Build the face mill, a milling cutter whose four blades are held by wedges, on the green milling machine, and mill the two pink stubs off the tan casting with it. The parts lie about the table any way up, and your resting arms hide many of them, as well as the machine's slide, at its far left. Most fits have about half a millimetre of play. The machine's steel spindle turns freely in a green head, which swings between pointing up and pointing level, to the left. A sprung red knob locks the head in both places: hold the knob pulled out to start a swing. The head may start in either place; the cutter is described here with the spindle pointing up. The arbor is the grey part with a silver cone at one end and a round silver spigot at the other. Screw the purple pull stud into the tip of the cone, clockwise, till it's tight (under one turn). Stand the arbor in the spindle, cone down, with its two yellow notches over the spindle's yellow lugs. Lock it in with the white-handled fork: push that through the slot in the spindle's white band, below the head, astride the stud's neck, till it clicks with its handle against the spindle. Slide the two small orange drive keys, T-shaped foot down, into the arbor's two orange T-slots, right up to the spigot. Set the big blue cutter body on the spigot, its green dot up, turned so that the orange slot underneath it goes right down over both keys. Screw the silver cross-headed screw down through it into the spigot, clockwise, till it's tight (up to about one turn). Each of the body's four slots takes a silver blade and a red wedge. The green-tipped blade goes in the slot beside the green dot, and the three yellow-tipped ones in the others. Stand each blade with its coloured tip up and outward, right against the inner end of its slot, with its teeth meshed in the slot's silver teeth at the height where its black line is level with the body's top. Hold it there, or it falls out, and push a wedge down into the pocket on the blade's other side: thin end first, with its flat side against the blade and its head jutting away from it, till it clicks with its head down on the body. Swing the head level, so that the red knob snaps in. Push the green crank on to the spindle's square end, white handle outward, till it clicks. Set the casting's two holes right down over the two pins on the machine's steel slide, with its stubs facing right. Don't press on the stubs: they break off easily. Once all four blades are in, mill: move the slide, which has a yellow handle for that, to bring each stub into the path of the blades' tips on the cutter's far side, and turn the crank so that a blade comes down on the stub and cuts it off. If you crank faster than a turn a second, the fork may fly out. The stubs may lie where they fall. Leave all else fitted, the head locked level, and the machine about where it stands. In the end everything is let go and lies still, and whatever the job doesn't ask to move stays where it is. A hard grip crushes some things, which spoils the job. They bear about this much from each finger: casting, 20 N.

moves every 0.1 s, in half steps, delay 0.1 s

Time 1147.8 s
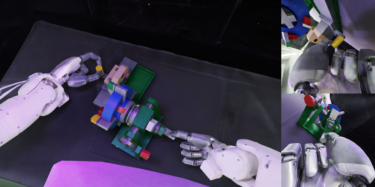C566 R526678294403501526499400498016e604599227 L465677351586550513485501599021e397623257

R496500493
R494500493
R494500493
R496498493
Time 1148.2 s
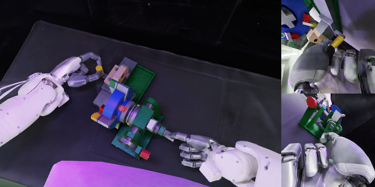C566 R525678293403501526499400498016e604599227 L465677351586550513485501599021e397623257

R494498493
R497498495
hold
hold
